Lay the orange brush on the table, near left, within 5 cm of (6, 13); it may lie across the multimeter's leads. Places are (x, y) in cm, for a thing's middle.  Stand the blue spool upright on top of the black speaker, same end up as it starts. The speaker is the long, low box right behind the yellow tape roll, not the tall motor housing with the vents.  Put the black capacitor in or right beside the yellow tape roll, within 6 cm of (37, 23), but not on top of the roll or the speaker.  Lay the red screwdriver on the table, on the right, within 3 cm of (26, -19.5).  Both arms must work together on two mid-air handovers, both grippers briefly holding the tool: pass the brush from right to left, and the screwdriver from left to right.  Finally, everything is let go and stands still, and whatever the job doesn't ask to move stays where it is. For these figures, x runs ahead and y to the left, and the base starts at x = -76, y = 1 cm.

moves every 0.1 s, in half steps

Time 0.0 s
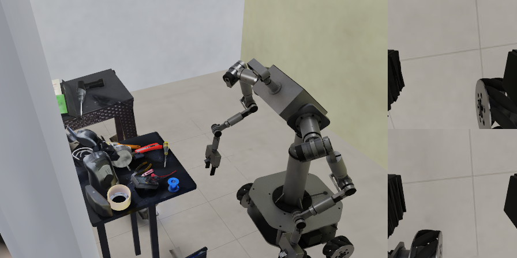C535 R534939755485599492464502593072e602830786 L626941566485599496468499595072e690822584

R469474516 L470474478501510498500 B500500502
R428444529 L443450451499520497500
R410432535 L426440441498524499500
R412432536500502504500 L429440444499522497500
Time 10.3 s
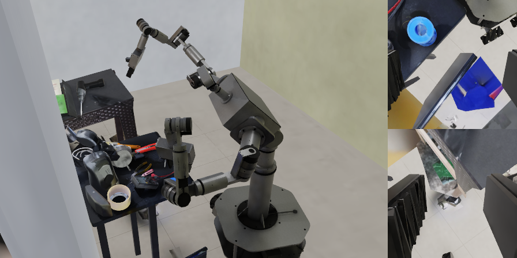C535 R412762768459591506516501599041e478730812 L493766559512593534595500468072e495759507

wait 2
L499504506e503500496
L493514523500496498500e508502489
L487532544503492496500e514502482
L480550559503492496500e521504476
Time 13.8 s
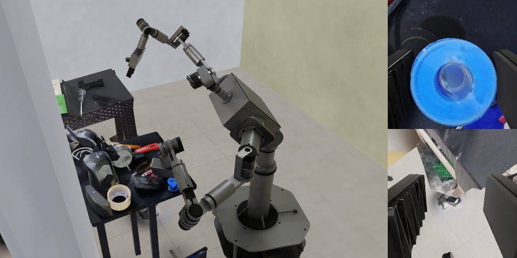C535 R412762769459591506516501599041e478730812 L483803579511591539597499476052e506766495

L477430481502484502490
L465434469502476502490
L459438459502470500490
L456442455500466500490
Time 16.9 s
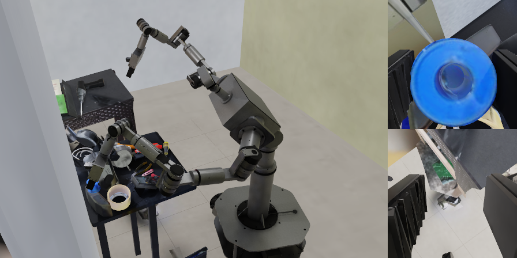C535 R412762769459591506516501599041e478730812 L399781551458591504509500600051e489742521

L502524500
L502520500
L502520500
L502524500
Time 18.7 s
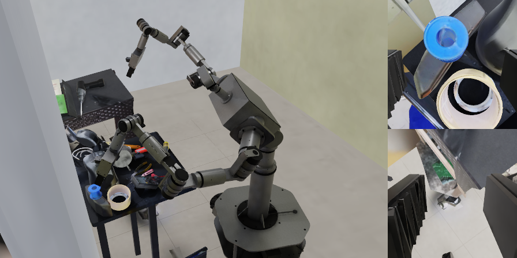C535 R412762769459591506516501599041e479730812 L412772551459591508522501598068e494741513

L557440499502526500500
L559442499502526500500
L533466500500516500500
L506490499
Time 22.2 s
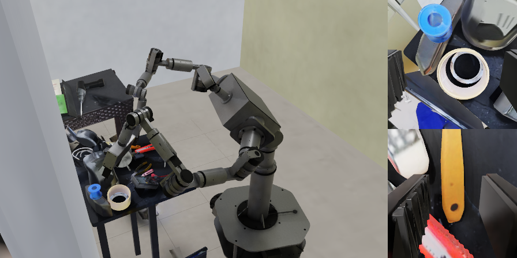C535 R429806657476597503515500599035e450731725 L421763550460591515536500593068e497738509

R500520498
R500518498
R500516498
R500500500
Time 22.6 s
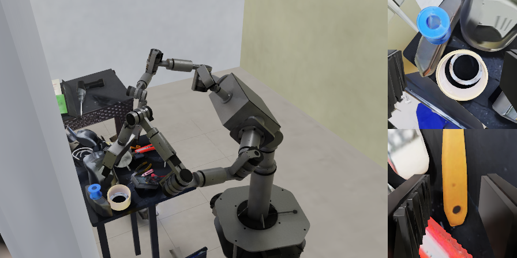C535 R429807657476597503516501599034e450731725 L420762551460590515536500593068e497737509

R500500500
R500504500 L500504500
L500504500
R500502500 L500506500
R500498500 L500506500
R500500500500500500473 L500504500
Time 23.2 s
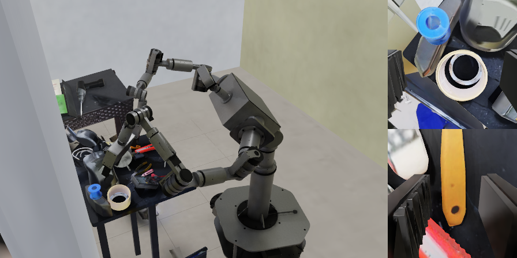C535 R429807657476597503516501599024e450731725 L420762551460590515536500593068e496737510

R500504500500500500473 L500504500
R500504500500500500493 L498504500
L498506498
L500504500
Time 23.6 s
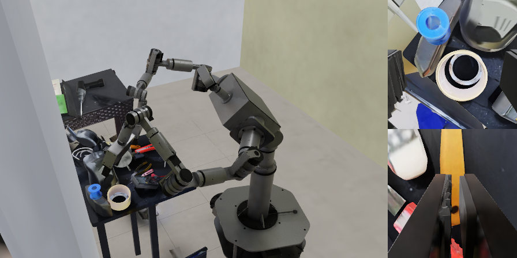C535 R429807657476597503516501599006e451731725 L420762551460590515536500593068e496737510

R500504500 L500504500
R500504500 L500506500
R504472499500498500500 L500504500
R509440498500494500500 L500504498
R522420492498482500500 L498504498
R533414490498474500500 L500504500
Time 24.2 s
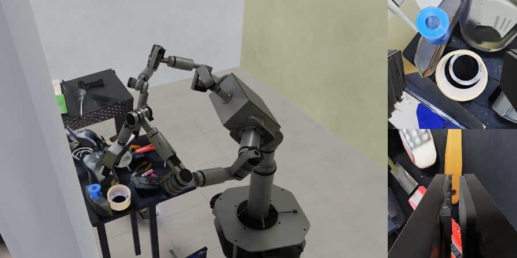C535 R431797657476597502509500600005e452726726 L420762551460591515536500593068e496738510

R539410489500468500500
R543408488500464500500
R545406488498464500500
R545406488498464500500
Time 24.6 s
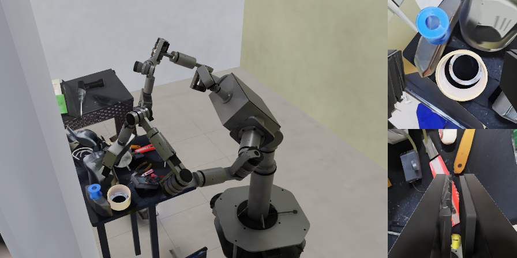C535 R440777655476597495483500599005e457717727 L420762551460591515536500593068e496738510

R526448493500480500500
R507488497
R498504500
R498504500
L498504500
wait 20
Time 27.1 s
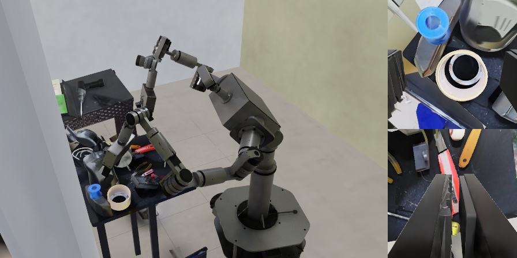C535 R444769654477597493474501597005e459714727 L420762551460591515536500593068e496738510

R496514499500504500523
R492526500500508498523
R491530502500508498506
R491528502500510498500
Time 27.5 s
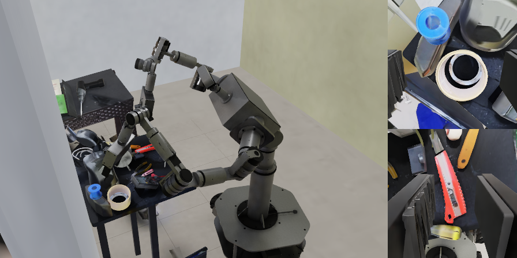C535 R442774654477597494480501598028e458716726 L420762551460591515536500593068e496738510

R489528502500510498500
R491528502500508498500
R491528502500508498500
R489528502500510498500
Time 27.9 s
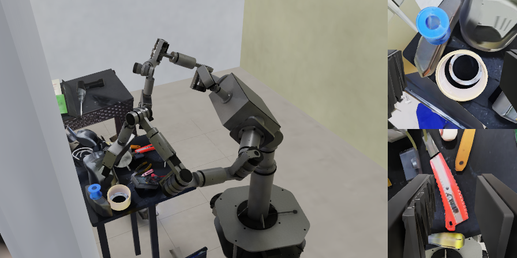C535 R440779655478597496487501599028e456718726 L420762551460591515536500593068e496738510

R489530502500510498500
R491530502500508498500
R491530502500510498500
R491528502500510498500
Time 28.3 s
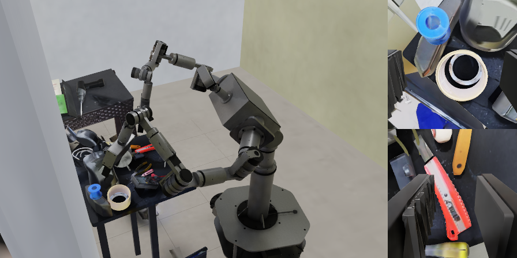C535 R438785655479598498494501600028e455721726 L420762551460591515536500593068e496738510

R491528502500508498500
R491528502500508500500
R491528502500510498500
R491528502500508498500
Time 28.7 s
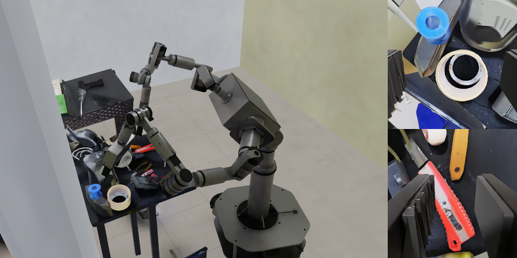C535 R436790656479598499500501600028e454723726 L420762551460591515536500593068e496738510

R492526500500508498500
R491524502500508498500
R494520501
R496518501500504500500
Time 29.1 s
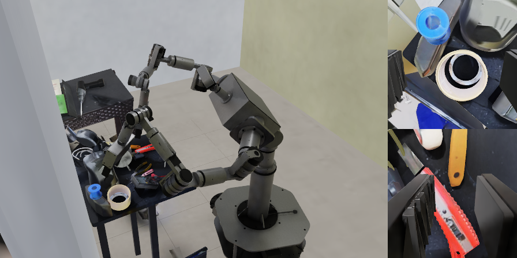C535 R435794656480598500505501600028e453725725 L420762551460591515536500593068e496738510

R496518501500506498500
R496516501500506498500
R496514501
R496514501500504500500
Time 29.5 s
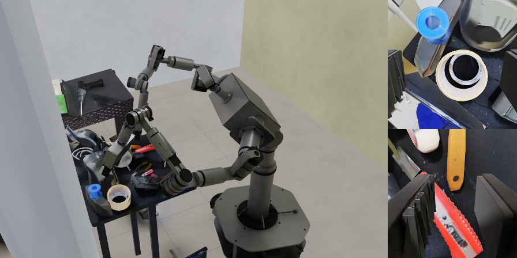C535 R434797656480598501509501600028e452727725 L420762551460591515536500593068e496738510

R496514501
R498512502500504498500
R498510500
R496510499
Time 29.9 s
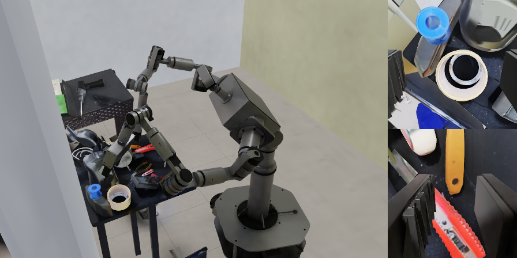C535 R433798656481598501511501599028e452728725 L420762551460591515536500593068e496738510

R498510502500502500500
R498510500
R498508500500502500500
R500508500
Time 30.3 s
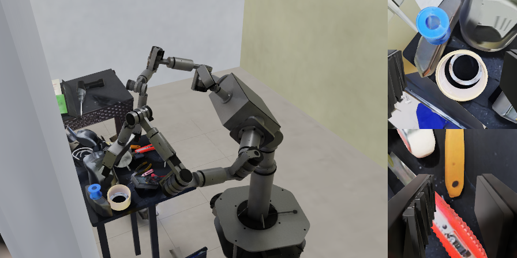C535 R433800656481598501512501599028e451728725 L420762551460591515536500593068e496738510

R498508500500502498500
R498508502
R498506500
R498506500500502500500
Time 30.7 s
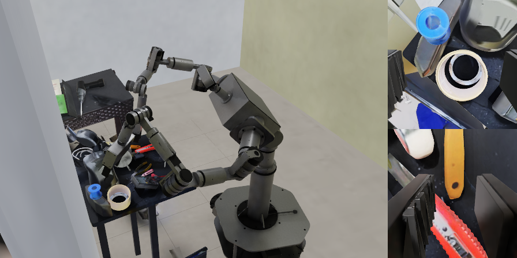C535 R433801657481598502514501599028e451729725 L420762551460591515536500593068e496738510

R500508500
R500508500
R498508500500502500500
R498508500
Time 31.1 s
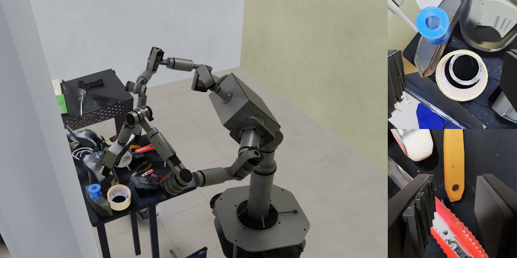C535 R432802657481598502515501599028e451729725 L420762551460591515536500593068e496738510

R498506502500502498500
R500504502
hold
hold
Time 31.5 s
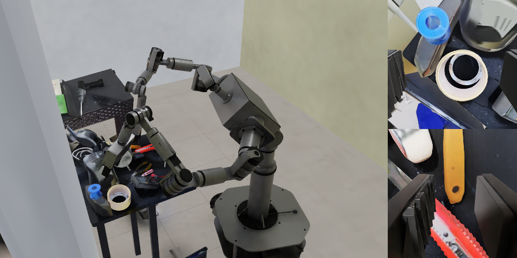C535 R432802657481598502516501599028e451729725 L420762551460591515536500593068e496738510

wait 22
R500506498
R500508498
R498508500
R498506500
R500506500
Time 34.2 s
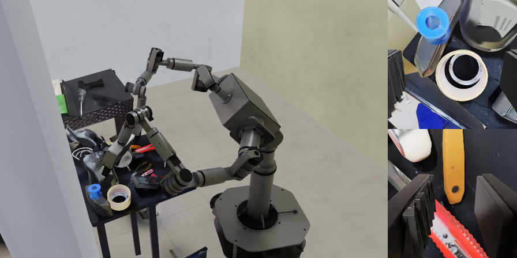C535 R432803657482598502516501599028e451730725 L420762551460591515536500593068e496738510

R500508500
R500508500
R500508500
R500508500
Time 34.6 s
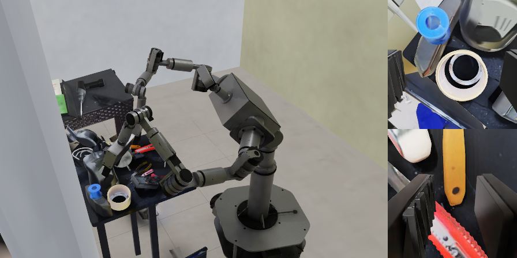C535 R432804657482598502516501599028e451730725 L420762551460591515536500593068e496738510

R500508500
R500508500
R500506500
R500506500
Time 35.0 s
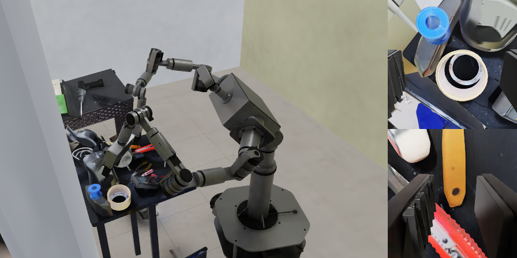C535 R432805657482598502516501599028e451731725 L420762551460591515536500593068e496738510

R500506500
R500508500
R498508500
R498508500
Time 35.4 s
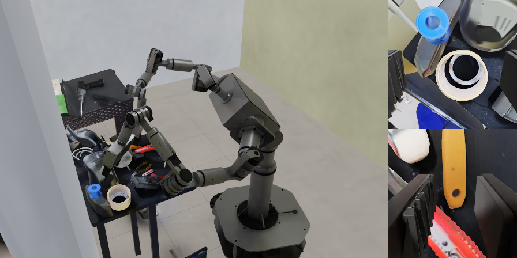C535 R432806657482598502516501599028e450731725 L420762551460591515536500593068e496738510

R500508500
R500508500
R500506500
R500506500
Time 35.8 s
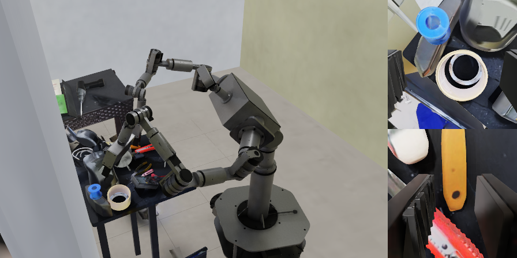C535 R432807657482598502516501599028e450732725 L420762551460591515536500593068e496738510

R500508500
R500508500
R500508500
R498508500
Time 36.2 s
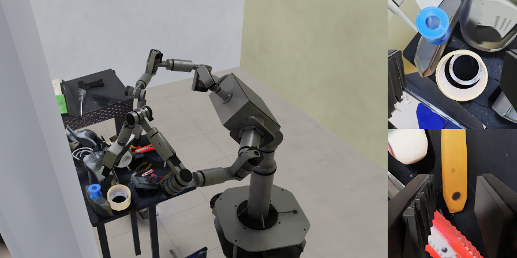C535 R431808657481598502516501599028e450732725 L420762551460591515536500593068e496738510

R498506502
R500506502
R500508500
R500508500
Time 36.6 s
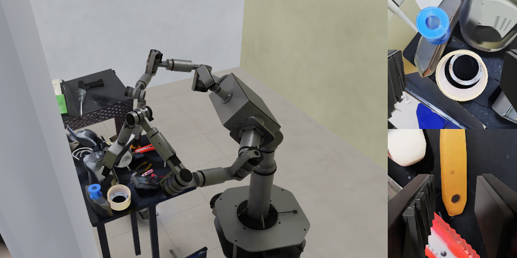C535 R431808657482598502516501599028e450733725 L420762551460591515536500593068e496738510

R500508500
R500508500
R498508500
R498506500
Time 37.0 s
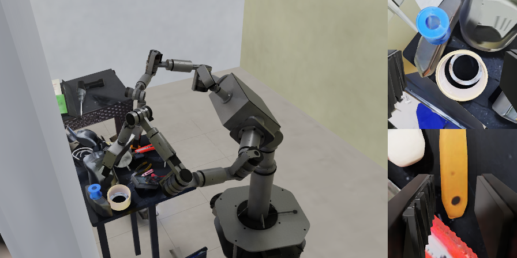C535 R431809657481598502516501599028e450733725 L420762551460591515536500593068e496738510

R500506500
R500508500
R500508500
R500508500
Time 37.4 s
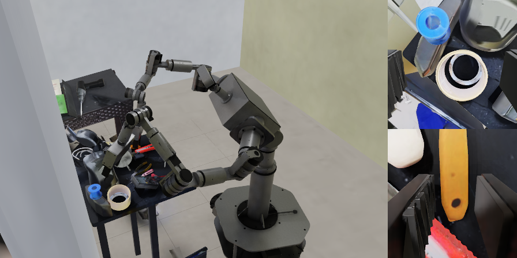C535 R431810657481598502516501599028e449734725 L420762551460591515536500593068e496738510

R500508500
R500508500
R498508500
R498506500
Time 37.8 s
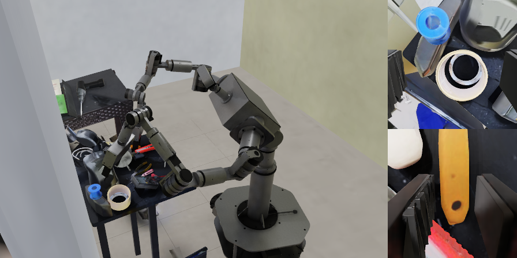C535 R431811657481598502516501599028e449734725 L420762551460591515536500593068e496738510

R500506500
R500506500
R500508500
R500508500
